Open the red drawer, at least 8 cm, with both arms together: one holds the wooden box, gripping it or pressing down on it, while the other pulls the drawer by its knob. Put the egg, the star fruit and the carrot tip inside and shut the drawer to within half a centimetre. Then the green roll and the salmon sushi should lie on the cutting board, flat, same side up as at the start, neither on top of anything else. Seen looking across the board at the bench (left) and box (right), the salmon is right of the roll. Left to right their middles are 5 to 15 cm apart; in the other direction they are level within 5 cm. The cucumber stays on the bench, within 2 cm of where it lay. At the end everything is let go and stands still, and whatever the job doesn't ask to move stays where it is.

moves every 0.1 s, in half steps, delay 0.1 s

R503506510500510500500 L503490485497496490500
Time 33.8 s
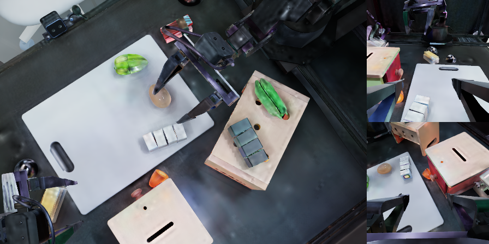C579 R453661244567570523482486597063 L490659287424525440562501422063

R507510520500520500500 L505478469493494482500
R509512532497520498500 L506460448493490480500
R514508535494520495500 L507446430493488480500
R520502534493522492500 L510442423495486479500
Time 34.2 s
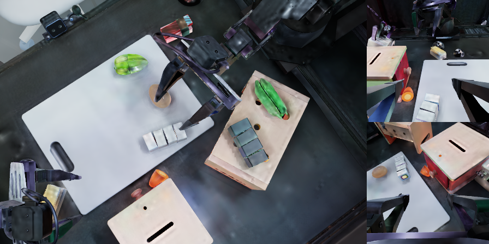C579 R452665247568572514498483598063 L492658282430533437564491424063

R516496522493512492500 L506456448497490488500
R516496522495512494500 L506462445501492488500
R519498521498518496500 L508464432503492485500
R520502527498524496500 L513464415504490481500
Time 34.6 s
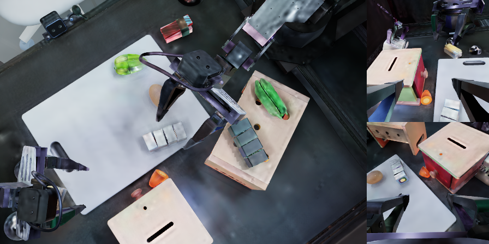C579 R454668251570572504509485598063 L493653272438541433567484428063

R517496525499516494500 L509470434503492485500
R518500523498516496500 L507480436508494486494
R522502524501520496500 L509486427512496484494
R524504525501526496500 L514488413514496481500
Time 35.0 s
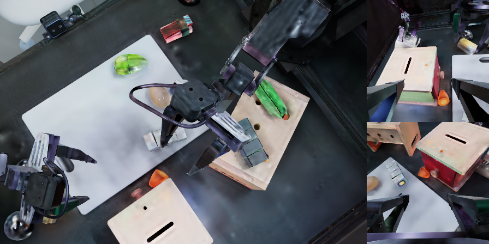C579 R456671254569572495522486597063 L496651261445551434567480429059

R517498520499518494500 L510484436508498486500
R521498518499518494495 L508492439511502488500
R526502522501524496495 L507502433517506487500
R529506521500526497500 L511508424519506487500
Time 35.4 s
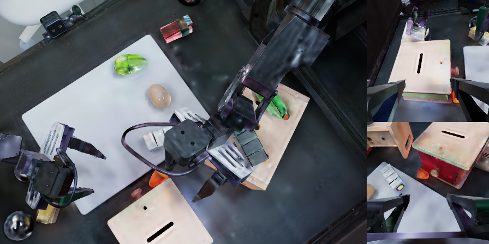C579 R459674257568572483537486592059 L498653248452565441564479426058

R532508521501528496500 L514514423522508491500
R535510520501530496500 L511522428523514492500
R533506516501528496500 L509520437521512495500
R532506514502530497495 L507522440521516498500
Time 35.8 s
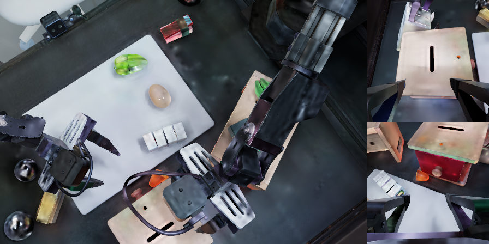C579 R464678260564571473551487585059 L500660238454575453558485420058

R536508512502532497495 L504528441522520501500
R533502509501528496500 L504520451519518501500
R539504504501532496500 L504498468508508503500
R546508499502538497500 L497480483
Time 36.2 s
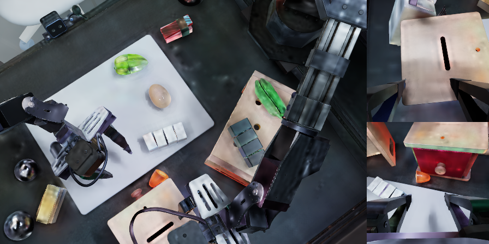C579 R468682262558572462565487575055 L502668229452582469549496413058

R550508492502540497500 L493474490495502504500
R545502489502538494500 L494472491495502504500
R539496491502532494500 L495474494
R526488495502520494500 L495472494
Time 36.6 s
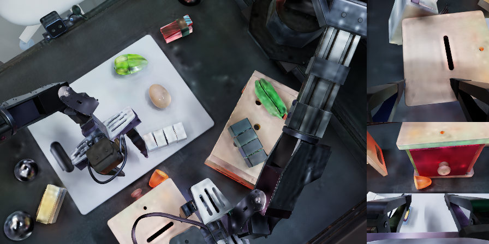C579 R475687261548571449581487557055 L502668228451582471548497412058

R522486494501514496500 L495476494
R522486494501514496500 L495478496
R523486492501516496500 L500486497
R524486491502516494500 L500486497
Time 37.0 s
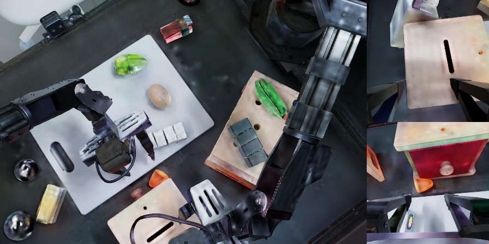C579 R477689261544571445585488552055 L502667228451582470548497412058

R523484492504514495500 L500490500
R523484492504514495500 L500492500
R520482493502512494500
R516478495502508494500
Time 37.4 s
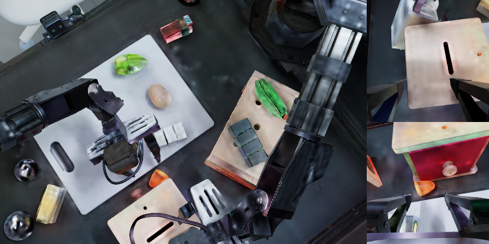C579 R480690260539572442589488544055 L502666228450581469548496412058

R511476498502504494500
R511474498502504494500
R511474498502502494500
R510476497502502494500
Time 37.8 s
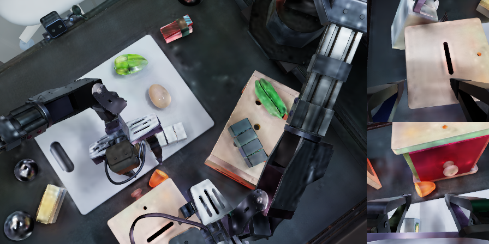C579 R480690260538572442589488543055 L502666228450581469548496412058

R510478497
R507480500
R504482501
R503486502
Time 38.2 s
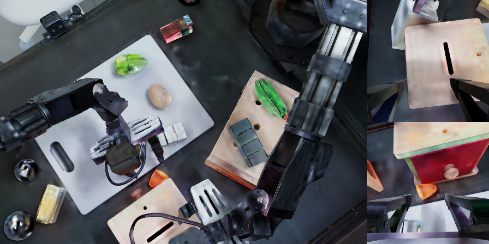C579 R481689259539571441589486543055 L502666228450581469548496412058

R500492500
hold
hold
hold
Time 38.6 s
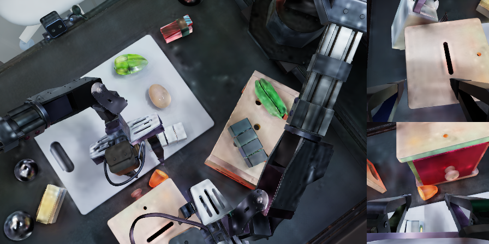C579 R482687259540571442589485542055 L502666228450581469548496412058

hold
R508516489 L499512502
R517532480 L496524502502500501500
R520548470 L496540505
R518562461496502502500 L497556510506500499500
R513562465495500504500 L497562510508500499500
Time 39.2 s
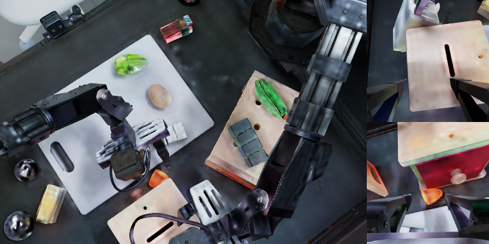C579 R485690257541571443589482542055 L501666227449580467548495413058

R510554470495500504500 L500562510508500499500
R501538481496500505500 L499552512507500498500
R495530489496500505500 L499542512507500498500
R492524491496500505493 L500534510507502498500
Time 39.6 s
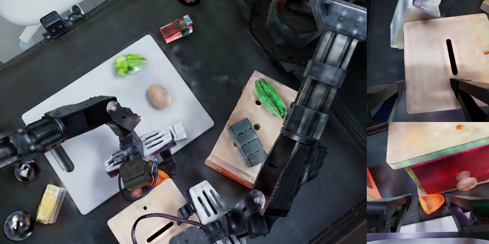C579 R488695253541570442589482542055 L501670227449580467549495413058

R490524493495498506493 L499534512507502498500
R490524493495498506500 L499532512507502498500
R492522494496498505500 L499532512507502498500
R494516495 L499532512507502498500
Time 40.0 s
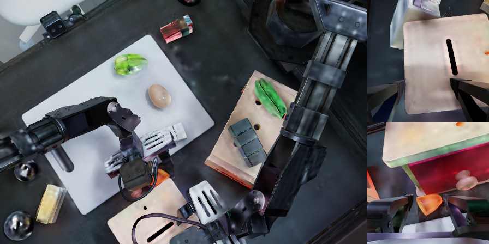C579 R487696253541570442589483542049 L501671227449580467549496413058

R497510498 L502530511505502496500
R497506498499500502478 L503528510505502496500
R498504499499500502478 L503530510505502496500
R500500500500500500486 L503530510505502496500
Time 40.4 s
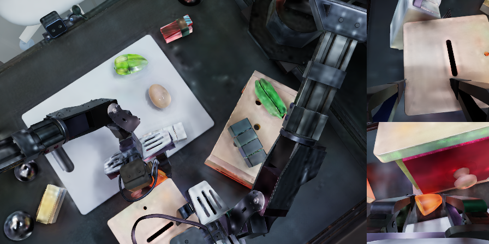C579 R487697252540570442589484542041 L501671227448579467549496413057

R500500500500500500487 L502528511505502496500
R500500500500500500487 L502530511506502495500
R500500500500500500487 L502530511506502495500
R495484506 L502530511506502495500
R489468515 L503530512506502495500
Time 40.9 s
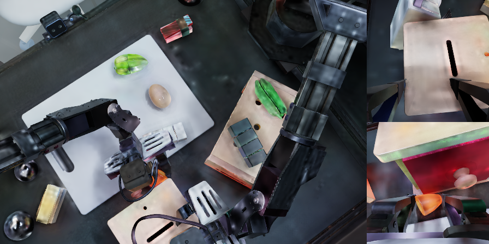C579 R487697252540570441589485542040 L500671227448579467550497413057

R490454517 L503528510505504496500
R493444522 L503530510505504496500
R499440522506500495490 L502530511505504496500
R502444521506500495490 L503528510505502496500
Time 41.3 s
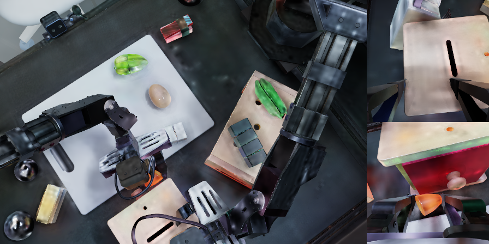C579 R484694253538570439590488542040 L500671227448579467549496413057

R503450520504498495490 L505530511506502495500
R504456518504498495490 L503532512506502495500
R502458521505498496490 L503528510505502496500
R501460518506500495490 L505528511506502495500
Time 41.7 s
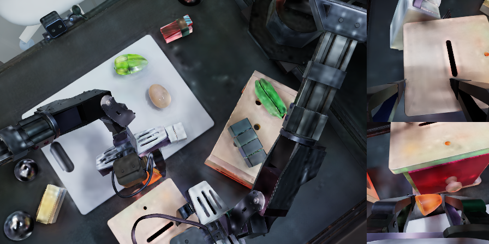C579 R484689253537570439590488542040 L500671227448579467549496413057

R503458517505498494490 L502528511506502495500
R504460518505498494490 L505530511506502495500
R505468516504498495490 L505530511505502496500
R504474515504498495490 L505530511505502496500
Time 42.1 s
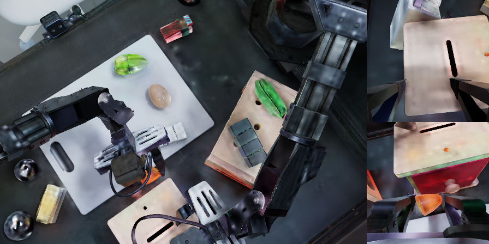C579 R484687254538570439590488542040 L500671227448579467550497413057

R504476515505498496490 L502528511506502495500
R504476515506498495490 L503528510506502495500
R505476514505498494490 L502528511506504495500
R503480512504498495490 L502530511505504496500
